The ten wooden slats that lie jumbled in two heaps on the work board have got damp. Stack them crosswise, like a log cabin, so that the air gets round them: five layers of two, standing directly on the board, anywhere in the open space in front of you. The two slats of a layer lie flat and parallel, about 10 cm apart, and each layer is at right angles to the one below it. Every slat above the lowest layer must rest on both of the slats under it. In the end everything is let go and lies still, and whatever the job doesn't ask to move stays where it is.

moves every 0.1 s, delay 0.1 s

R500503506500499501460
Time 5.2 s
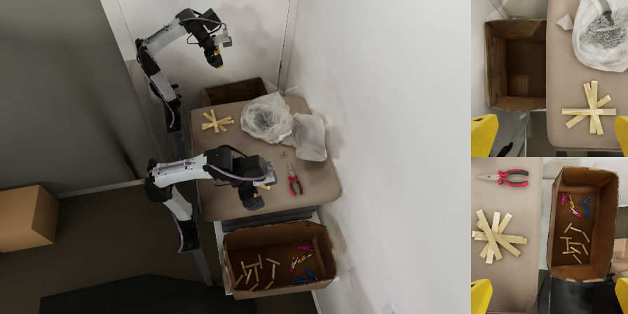C557 R523737373548586517525505403084 L480740544549587507518498402094

R500507511499498502460
R501512518499498503460
R502515523499497504476
R503518527498497505488
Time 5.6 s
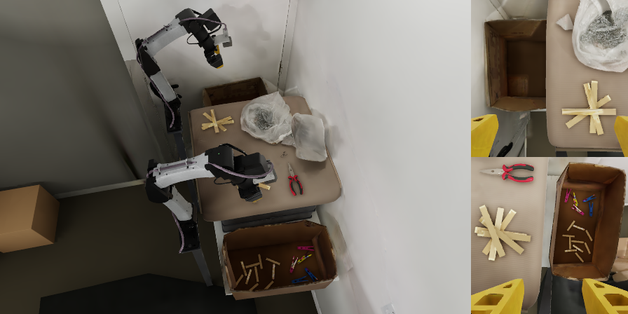C557 R522741379544588519529506404033 L480740544549587507518498402094

R503521530498497506500
R503523532497497506500
R503524532497498505500
R503524531497498505500
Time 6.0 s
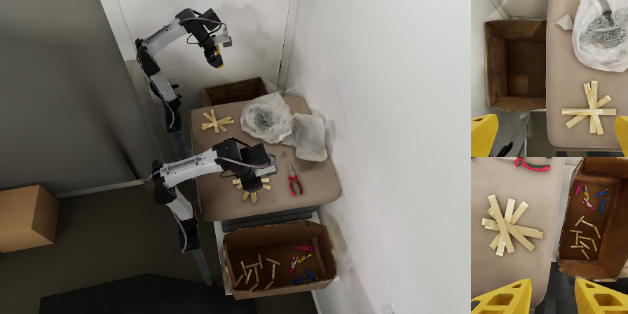C557 R523750391535592519536506407032 L480740544549587507518498402094

R503524530497498506500
R503525530497498506500
R503526531497497506500
R502527530497497506500
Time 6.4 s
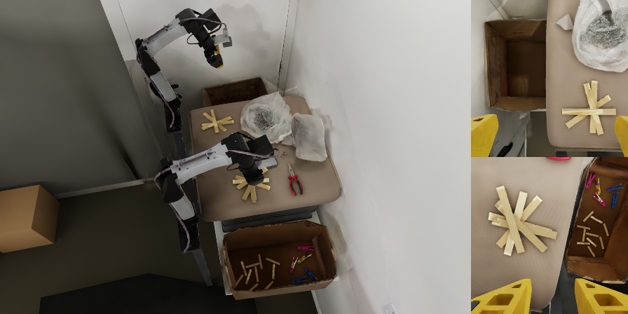C557 R523758401527595518540506408032 L480740544549587507518498402094

R502527530496496505500
R502528530496496505500
R502529530496496505500
R501530528496496506500
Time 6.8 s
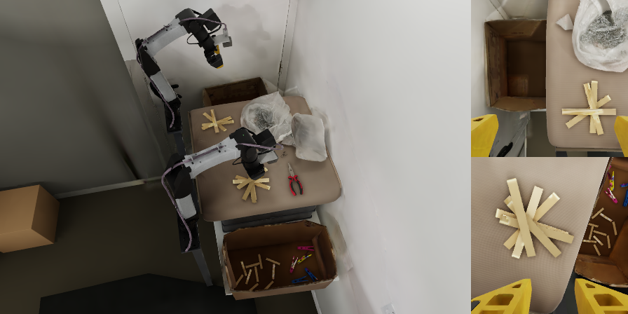C557 R524769412518597515546505411032 L480740544549587507518498402094

R501530528496496506500
R501531527496496505500
R502531528496495505500
R502529525497496504500
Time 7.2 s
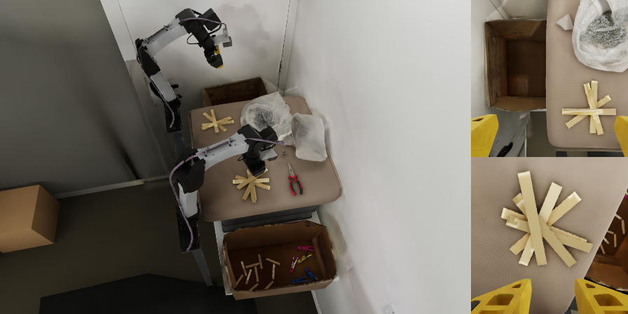C557 R523779420510599512550505413032 L480740544549587507518498402094

R502526521497496503500
R503516516
R502513513499498501500
R503512512500498500500
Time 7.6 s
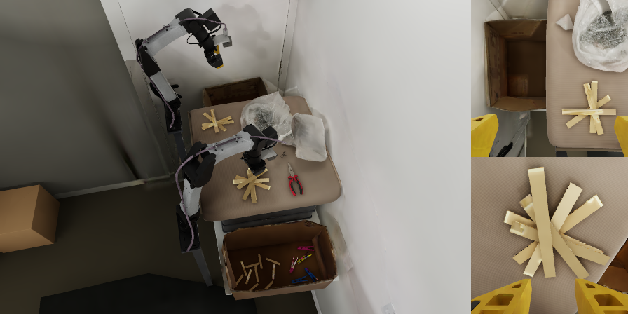C557 R523787424506599509552505415032 L480740544549587507518498402094

R503512511500498500500
R501511509499497502500
R499511506498496503500
R500510506497495503500
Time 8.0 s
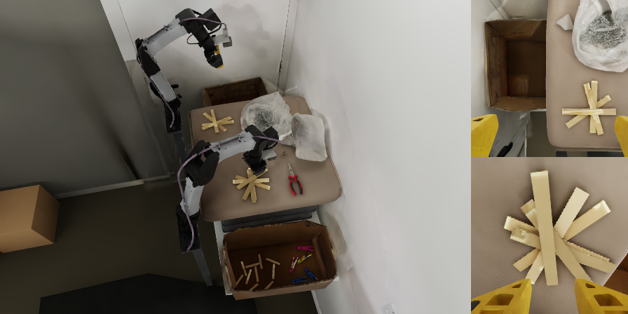C557 R524792425503600507553504415032 L480740544549587507518498402094

R500504506499495502500
R502502507500495501500
R503502508500495501500
R503502508500496500500
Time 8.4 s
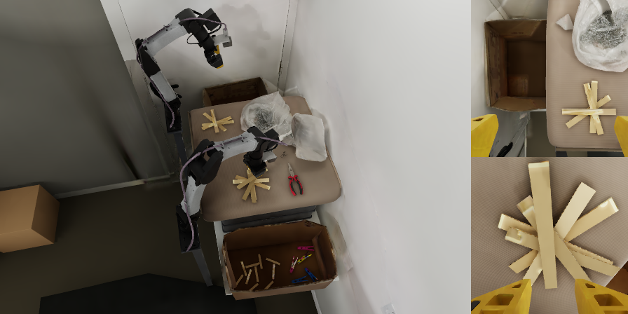C557 R523795425499600504555504417032 L480740544549587507518498402094

R504501508501496499500
R504498508502497498500
R502497508502497499500
R502497507501497499500
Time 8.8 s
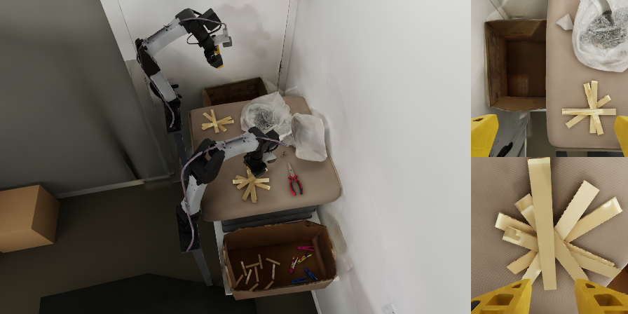C557 R523796425499600504556504417032 L480740544549587507518498402094

R502497507501497499500
R503497507501498499500
R503497507
R502497505
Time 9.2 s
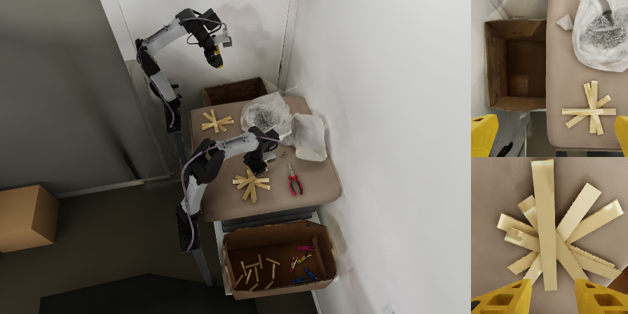C557 R523796426499600504557504418032 L480740544549587507518498402094

R501498503
hold
hold
hold
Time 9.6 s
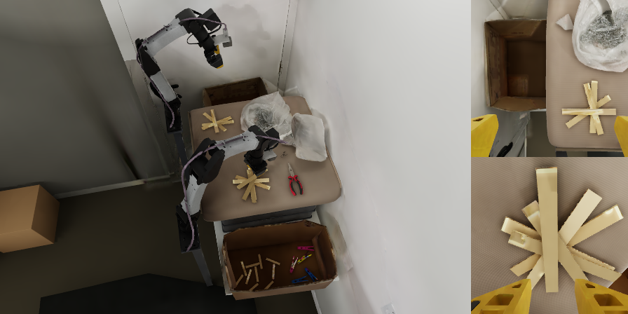C557 R524795427500600505557504418032 L480740544549587507518498402094

hold
R499501500502499498500 L499505496500504501460
R497502500503499497500 L497509492499508502460
R494512497502499498500 L495516486499514504460
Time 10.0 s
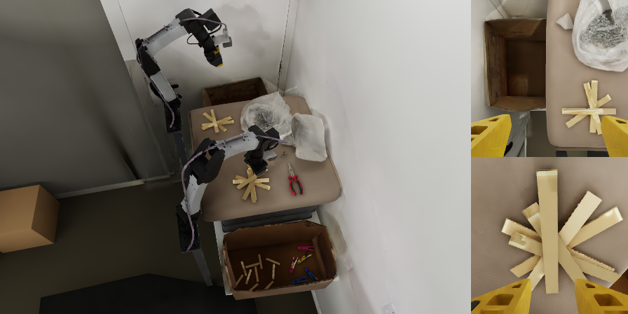C557 R525796428502600506558504419032 L480743543547588505516497401048

R488520493 L494518480498519504477
R489526493499499501500 L493520476498523505489
R489531493498499502500 L493520474499525504500
R491527493498499502500 L494521474499527504500
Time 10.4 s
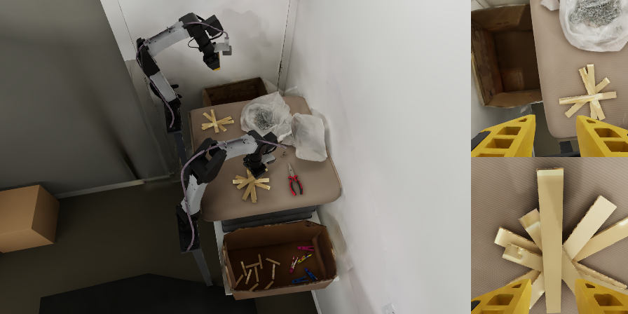C557 R524803428503600507559504419032 L477750538540591496500495400032

R490526492497500503500 L494521475499527504500
R491523492497500503500 L494521476500527504500
R492519493498500503500 L494522477500527504500
R492514493498500503500 L494522478500527504500
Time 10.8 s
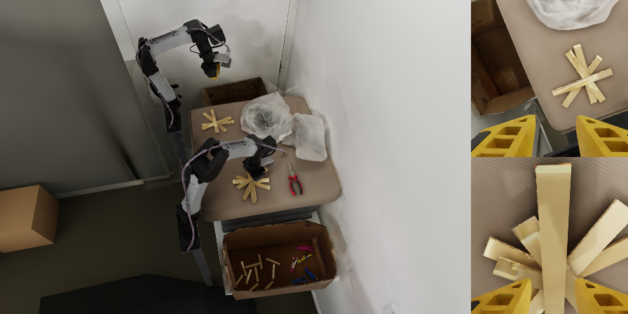C557 R523809428502600507559504419032 L475758532531594486475493403032

R492511493498500502500 L494522479500527504500
R493510494 L495524480501527505500
R492509493 L496525480501527505500
R493508494 L497527482502527505500
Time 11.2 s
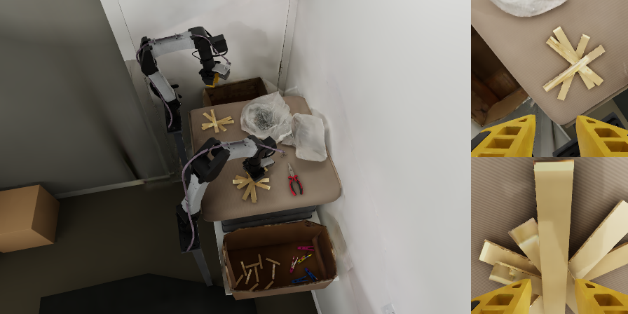C557 R523810428502600507559504419032 L472765526519596479452491413032

R492509493498500503500 L498527484502527505500
R494501495499500502481 L497528485503527505500
R496495497499500501481 L497529487504527505500
R496495498500500501491 L496530488505526505500
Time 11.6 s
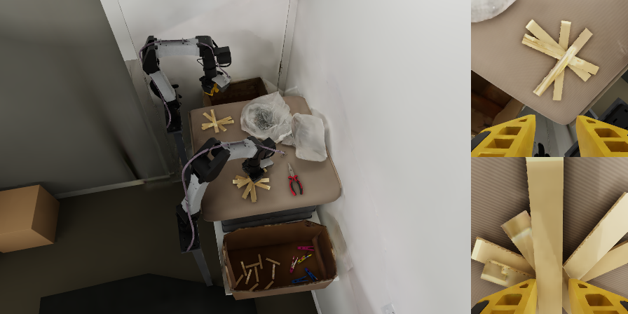C557 R522811427501600505559503419017 L471775520505597477429488430032

R498495499 L496530489506526504500
R502484503502500498500 L496531491506526504500
R506473507504500496500 L496531492506525504500
R503468509505503496506 L496528494506522504500
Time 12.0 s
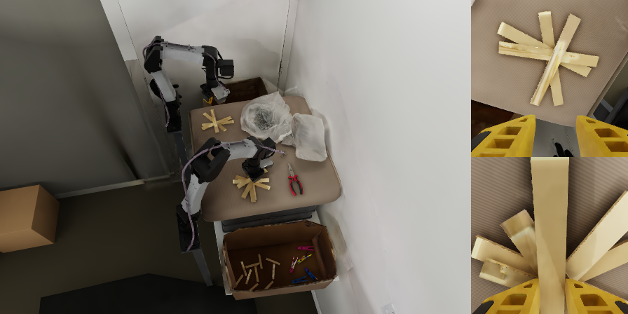C557 R521811426500600504559503419017 L470784517497598481416487447032

R503463513506506494500 L496525496506520503500
R496460518506512494500 L498520499506521503500
R490460521506517495500 L499518501507524504500
R483462525506523495500 L500515502506522503500
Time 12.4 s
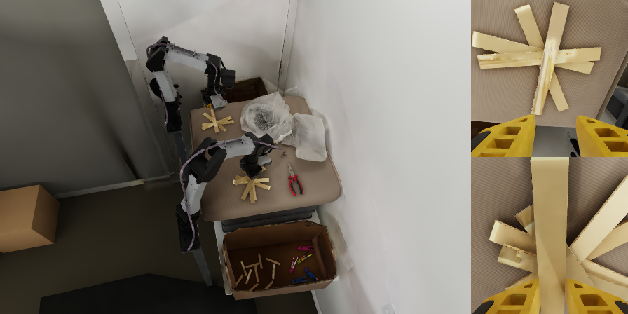C557 R517804429501600504553503415017 L470791516488599489407485466032

R479464526507527496500 L500513503505518502500
R476467528507530496500 L500510503503512500500
R475469528507533497500 L500509502502508500500
R474472528506534497500 L500506501502505500500
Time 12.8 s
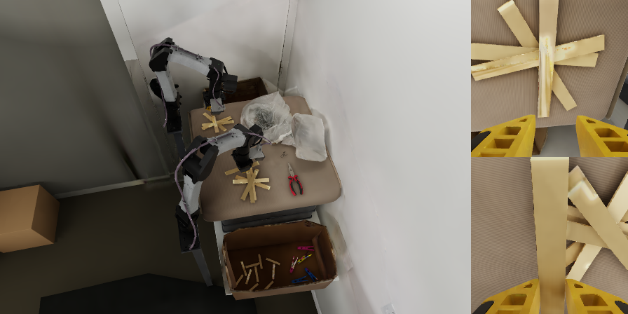C557 R508800435502600504535503406017 L470794517487599493404485475032

R474474529507534497500 L500504500501504500500
R473476529507534497500 L500503500501503500500
R473477529507534498500 L500503500
R474484527505533499500 L500503500
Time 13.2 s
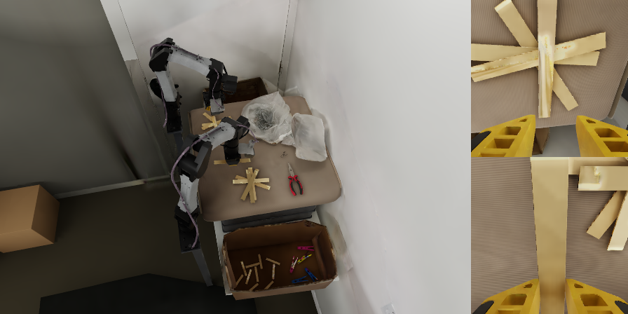C557 R497798441504600503508503400017 L470794517487599493404485476032

R476491525503531499500 L500503500
R485493517502524500500 L500502500
R490496517503521499500
R492497518504519499500
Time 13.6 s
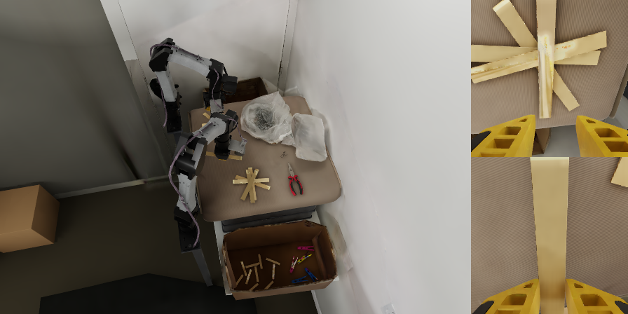C557 R489798446504600503486503401017 L470795517487599494403486478032

R493501512502517499500
R497504506501515499500
R501506500500513500500
R500508497499511500500
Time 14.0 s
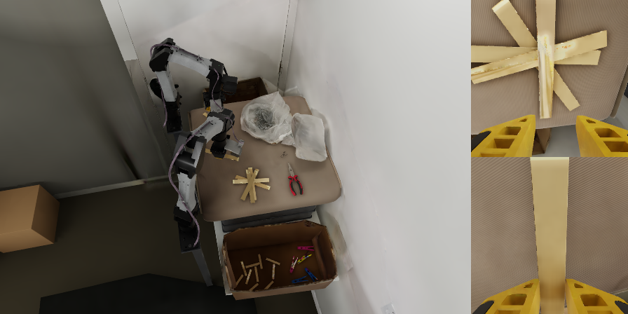C557 R487799448505600504473505404017 L470795517486599494403486479032

R499510494498509501500
R500508495498508501500
R500508496498508500500
R501509498499508500500
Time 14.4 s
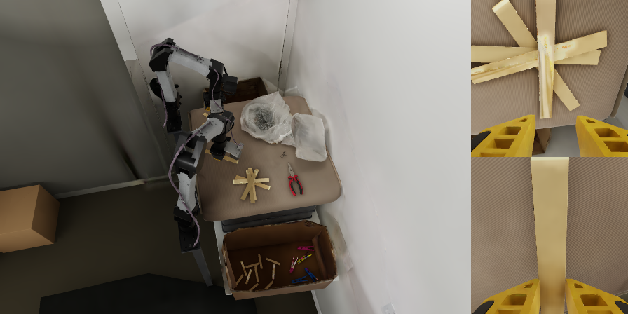C557 R486802446505600502467503406017 L470795517486599494403486479032

R501508498499507500500
R501507497499505500500
R501504498499504500500
R501503498499503500500
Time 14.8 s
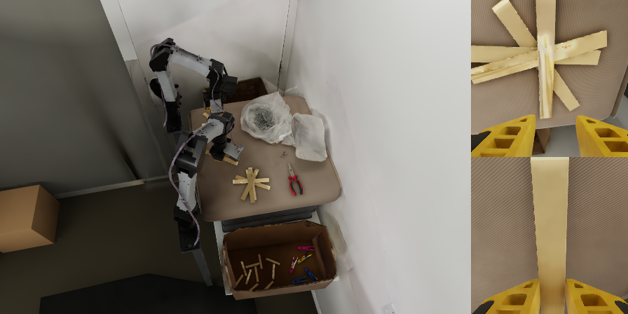C557 R486804446505600501463503407017 L470795517486599494403486479032

R501502498
R501501498
R501501498
R501501498
R501501499
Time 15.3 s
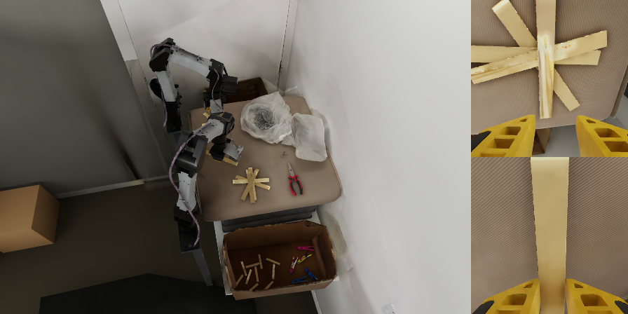C557 R486804446505600500462502407017 L470795517486599494403486479032

hold
hold
hold
hold
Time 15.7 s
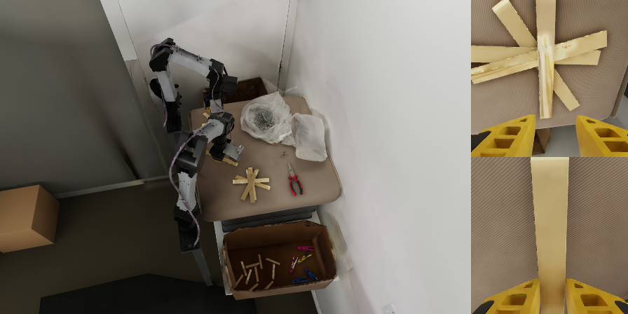C557 R486804446505600500461502408017 L470795517486599494403486479032

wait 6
R501507500 L501507503
R502515500 L501515506500498500500
R501520498 L500523507
R499520496 L498527507
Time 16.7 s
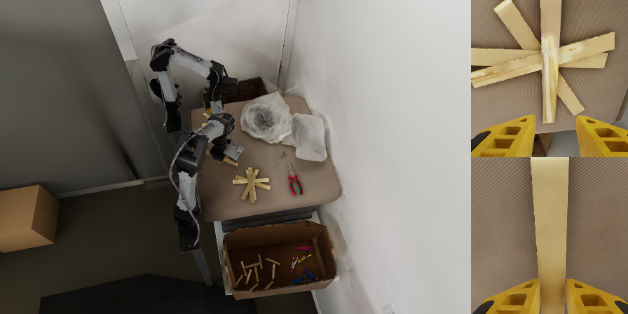C557 R486808446505600501461503408017 L471799517488599494403487478032

R499515497 L498527506
R500511498 L497526505500501502500
R500507498 L498522504
R500504498 L498519504
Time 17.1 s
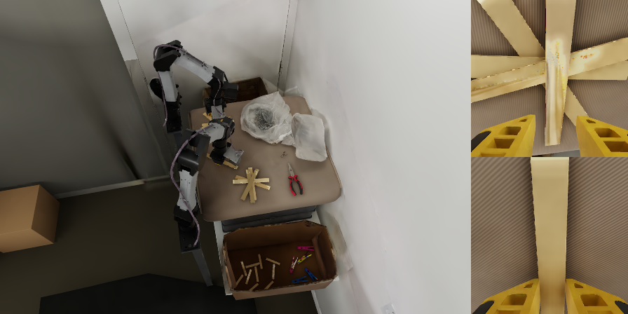C557 R486812446505600501461502408017 L471809518487599494403486478032

R500503498 L498514502
R500503498 L498511499500502501500
R500503498 L499506499
R500503498 L499503501
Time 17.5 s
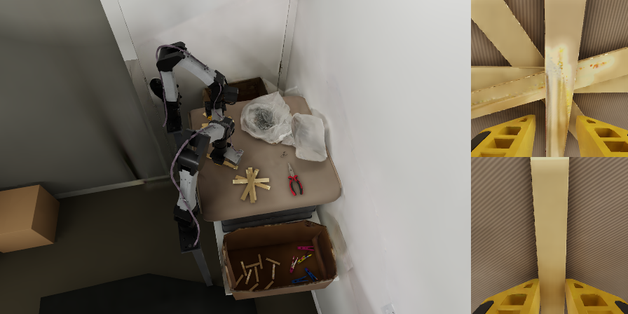C557 R486812446505600501461503408017 L470813518486599494403485479032

R500502498500500500514 L499502501
R500502498500500500514 L499502501
R503486505503500499509 L499502501
R506471513506500497500 L499502501
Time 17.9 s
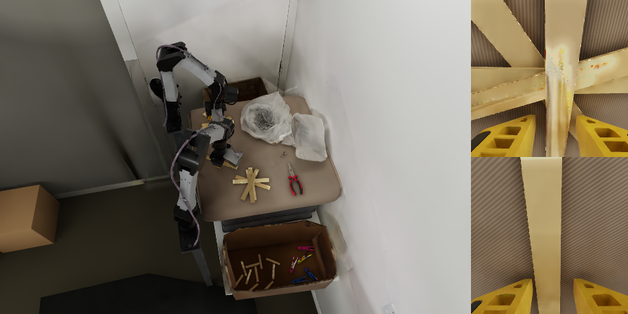C557 R485813445504600500461502408031 L470813518486599494403485479032

R511465510507496497500 L499503501
R517461508508493496500 L499503501
R520458501508487496500 L499503501500501500482
R521456496508482496500 L499503501500501500482
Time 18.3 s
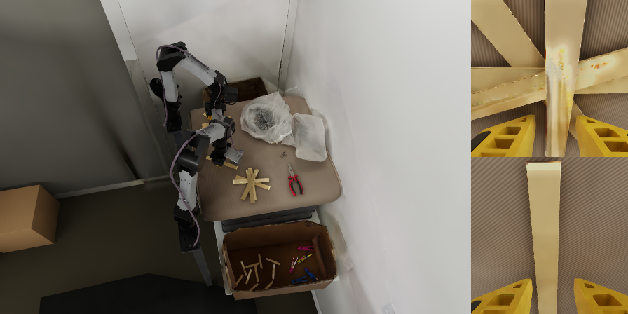C557 R488809444504600500465501406031 L471813518487599494403486479022

R523456491507477496500 L497500501500501501492
R525458487507473496500 L497498501
R523467480505472497500 L497498501
R519476474503471498500 L499498500
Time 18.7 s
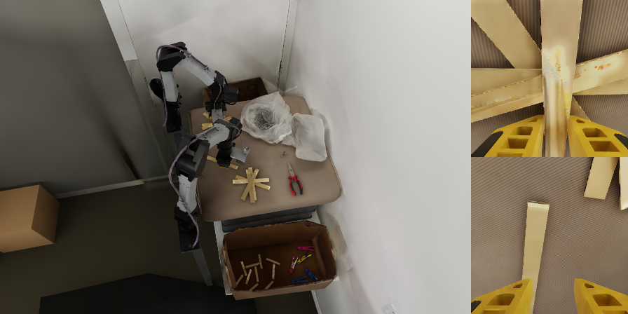C557 R494801437504600502485502401031 L471813518487599494403486480018

R517479472502470498500 L506488500500498497506
R517482470502469499500 L512477499500496494500
R520481472503468498500 L514471493498494494500
R521481472503468498500 L519467487496492492500
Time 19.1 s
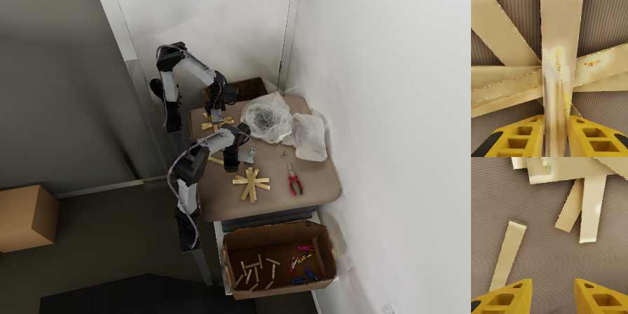C557 R502798428503600503514502401031 L471810517486599494404485478018

R520482472503468498500 L519466480496488492500
R520484471502467498500 L517467476496485493500
R520486471502467498500 L520467470496480493500
R520486471502467498500 L522468466496477493500
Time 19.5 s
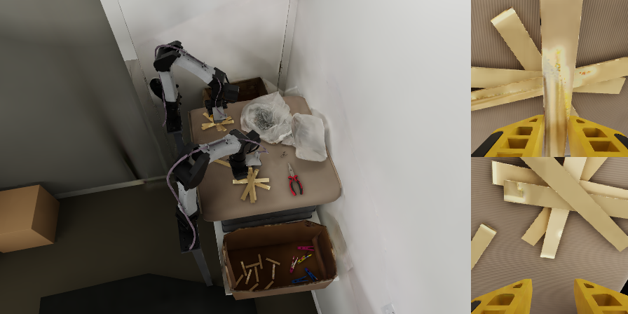C557 R508796420501600504537503407031 L473804512489599493406487469018

R520488471503468498500 L521474463497475495500
R519489472503469498500 L520481462498473498500
R517496478502473499500 L520486464500472498500
R515502484502476500500 L521487467502471497500
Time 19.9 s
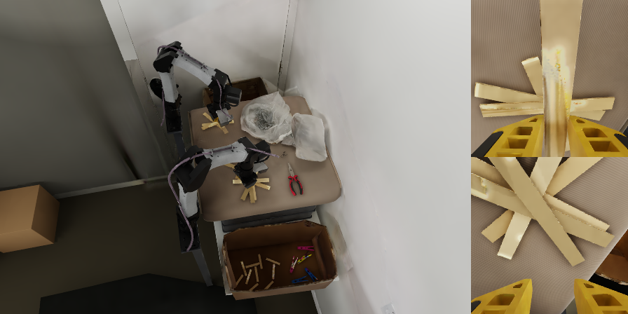C557 R515796411499600504562504421031 L478799499493599492415490448018

R508506492502476500500 L522485466502471496500
R504510497502474500500 L523485466502471495500
R500510500501477501500 L522487465502472496500
R500508501501482501500 L522489465502472496500
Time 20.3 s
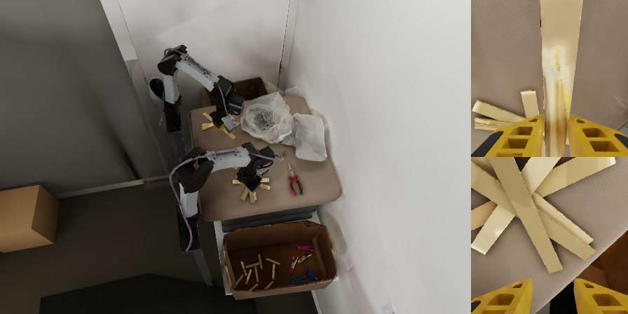C557 R516799410498600504576504435031 L482798489496600493427492432018

R498506504502489500500 L521491467501473496500
R497504506502494500500 L520492469501475496500
R497501506502497500500 L516492480501481496500
R499498505 L514493483501484496500
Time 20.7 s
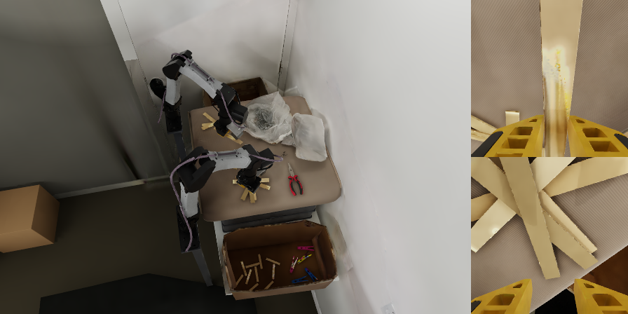C557 R516802410498600504580504440031 L485798478498600494443494418018

R498498505 L514494485501486496500
R498498505 L513493487500489496500
R498498505 L509497494501490497500
R499497505 L506499499501490497500
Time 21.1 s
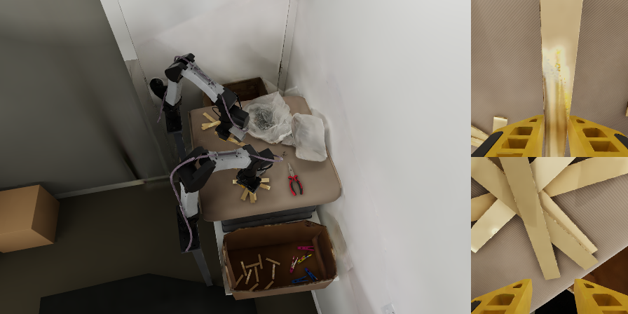C557 R515802410498600504580504440031 L486799475498600496451496413018

R499497505 L505502500501491497500
R499497504 L503504500502492498500
R500497503 L499506502502493500500
R500498502 L500506502502493500500
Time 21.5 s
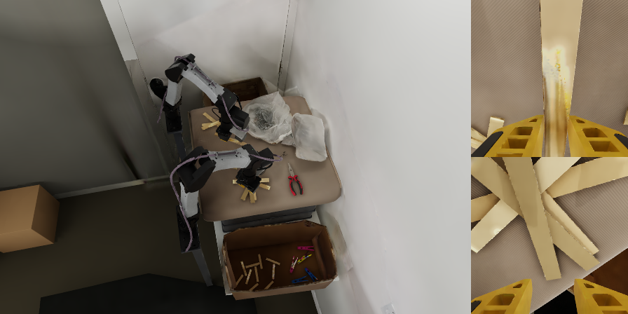C557 R515802410498600504581504441031 L486801475499600497457497410018

R500498502 L501506502502493499500
R500498502 L502507501502492498500
R500498502 L502504501502494498500
R500498501 L502502501502496499500
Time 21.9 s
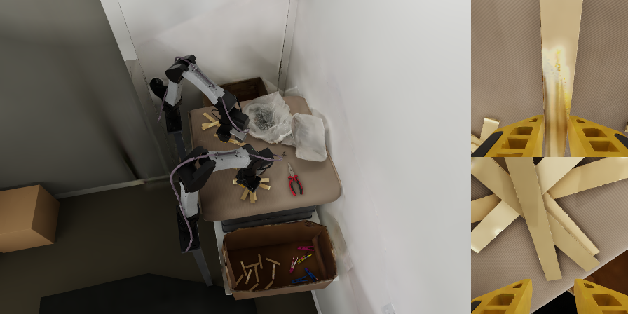C557 R515802410497600504581505442031 L486803475499600498462497408018

R500498501 L503499501501497499500
R501498501 L503499500501498498500
R501498500 L503498500501498498500
R501498500 L503498500
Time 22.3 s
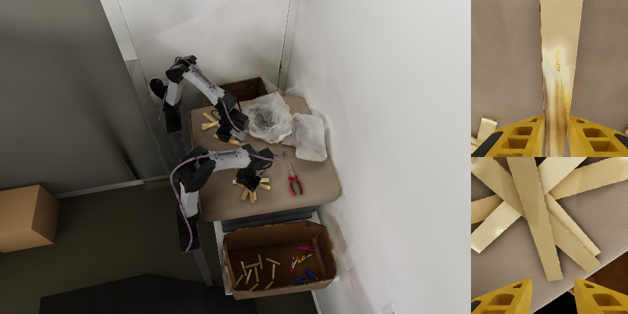C557 R515802411497600505581505442031 L486803476499600498463498407018

R501498500 L503498500
L502498500
L502498500
L502498499
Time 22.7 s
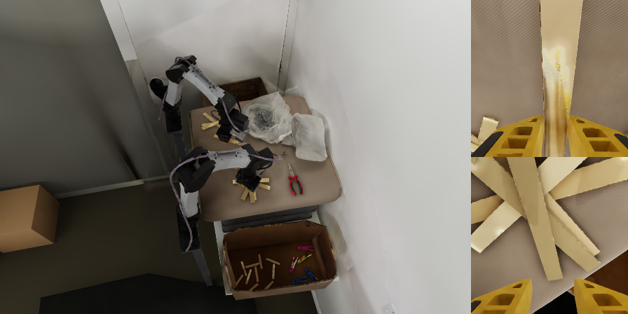C557 R515801411498600505581505442031 L486803476500600499464499407018

L502498499
L501498499
L501498499
L501498499
L501498499
L502498499
L501498499
L501498499
L501498499
L501499499
L501499499
L501498499
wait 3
L501500500499502500500
L501502500500503500500
L500502500500503500500
hold
hold
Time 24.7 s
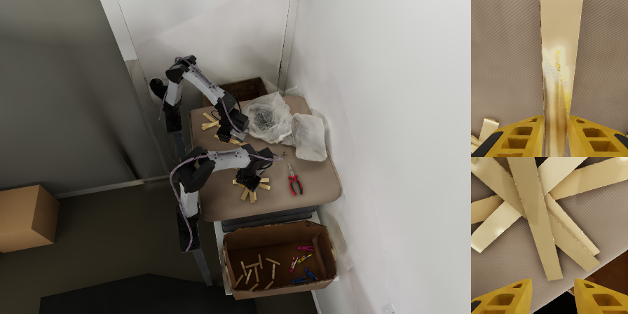C557 R515801411498600505581505442031 L487803476501600499463499407018

hold
L499502500
hold
L499502501
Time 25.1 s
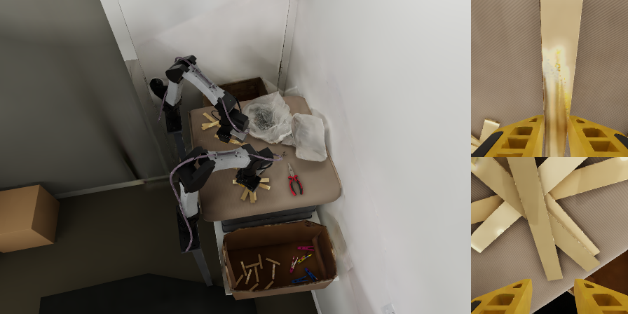C557 R515801411498600505581505442031 L487803475501600499462499407018

L499502501
L499502501
L499502501
L499502501
